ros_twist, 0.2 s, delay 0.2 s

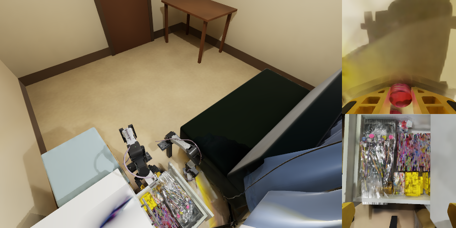R 281 -200 627, 48 1 -88, 2 -100 0, 94. L 267 187 13, -1 0 -100, -43 -90 1, 20. Camera 586 -286 1636, -49 39 -78, 63 78 0

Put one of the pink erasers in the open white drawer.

right_twist: {linear: {x: 0.000, y: 0.000, z: 0.000}, angular: {x: 0.00, y: 0.00, z: 0.00}}
right_gripper: {position: 0.094}
left_twist: {linear: {x: 0.002, y: -0.012, z: 0.195}, angular: {x: 0.00, y: -0.01, z: 0.00}}
left_gripper: {position: 0.009}
